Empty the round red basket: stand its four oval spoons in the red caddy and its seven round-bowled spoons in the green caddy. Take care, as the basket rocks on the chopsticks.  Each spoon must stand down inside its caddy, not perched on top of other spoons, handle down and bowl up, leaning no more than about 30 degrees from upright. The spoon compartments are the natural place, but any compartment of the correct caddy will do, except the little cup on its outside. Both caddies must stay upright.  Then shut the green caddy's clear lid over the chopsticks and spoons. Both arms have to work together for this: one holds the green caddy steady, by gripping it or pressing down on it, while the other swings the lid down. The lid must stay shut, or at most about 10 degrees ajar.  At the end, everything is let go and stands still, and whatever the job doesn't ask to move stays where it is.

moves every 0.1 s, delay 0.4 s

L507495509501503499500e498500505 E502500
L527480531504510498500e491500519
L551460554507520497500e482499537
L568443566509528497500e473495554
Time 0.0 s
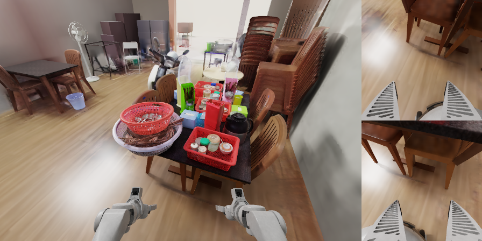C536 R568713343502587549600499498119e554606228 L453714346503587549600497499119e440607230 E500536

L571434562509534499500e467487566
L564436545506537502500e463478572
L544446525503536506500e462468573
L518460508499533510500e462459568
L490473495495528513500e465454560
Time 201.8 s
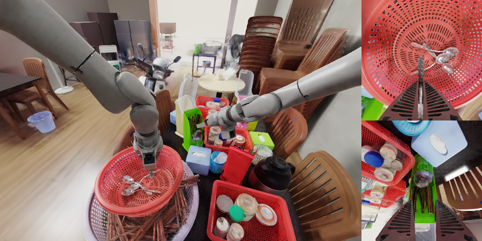C536 R530622413463568563413499450053e604513305 L467629352488596526403494478008e436476304 E500536

R503502500
R503502499
R503502500
R503502500
R502501500
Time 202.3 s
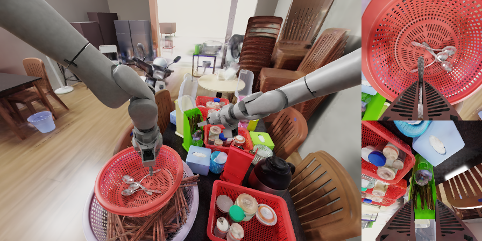C536 R531619412463568563413499450053e605510304 L467626353488596526403494478008e435474302 E500536

R502501500
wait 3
R498497495495504502512 L502497501502506502493
R496494490489509505512 L504494503504511503493
R493491493491507505507 L503495503504509502493
R494492493492507505500 L504496504503509502493
R494491491489510507500 L506495507504512503493
R494491493492507505500 L505497505503509503493
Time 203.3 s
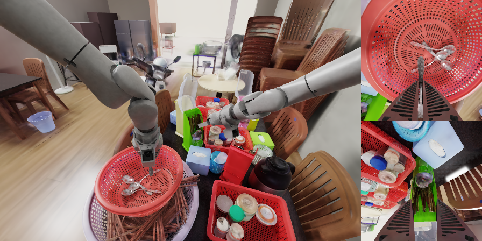C536 R532619410465571561411495454061e605510304 L468625353488595528402493483008e435473301 E500536

R495491493492507505500 L506497505504509503493
R493491491489509506500 L509496508505512503493
R494491494491507505500 L507496507504509502493
R494491493491507505500 L507497508503509503493
R493491490489510506500 L510496510504512503493
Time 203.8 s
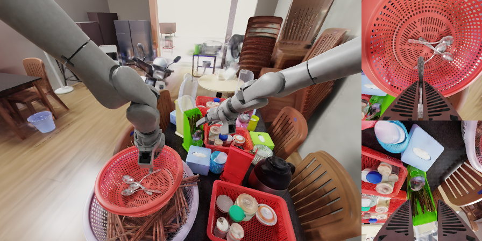C536 R529616406466577554407481469064e604507304 L470623354489593535401489499008e439471300 E500536

R493491493492507505500 L509497508504509502493
R494492494492506505500 L508498507503509502493
R493491492490508506500 L510497509504511503493
R493492492491507505500 L508498508504509503493
R493494492491507505500 L509498508503509503493
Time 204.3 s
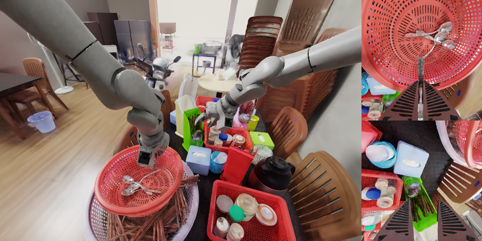C536 R527613402466583545406468488064e603506304 L474621358492590543403484516008e443469299 E500536

R493493491490509506500 L511498510504510503493
R493493491491508505500 L510498510504510502493
R493493491491507505500 L511498509504510502493
R492493491490508506500 L512497509504510503493
R493493492491507505500 L512497509503509502493
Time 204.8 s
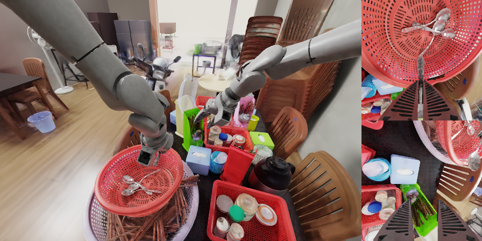C536 R526610398464586536409459506064e602506305 L478620361495587549407478530008e448469299 E500536

R493493492491507505500 L513497511503510502493
R492493491490508506500 L512497511504510503493
R492494491491508506500 L510498510504510503493
R493494492492507505500 L510498509504509502493
R494493494492507505500 L510498510503508502493
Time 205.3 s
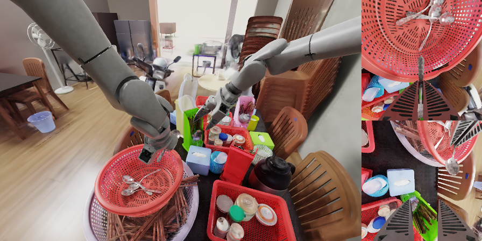C536 R524607394461588527415454526064e602506305 L484619365500584554415472544008e452469299 E500536

R494493495493506505500 L510498509503507502493
R494495494494505504500 L507498508503507502493e500502502
R495496496496503503500 L504499505502505501493e497502503
R496496498496504503500 L503500504501503501493
R495495497495504503500 L504499505501504501493
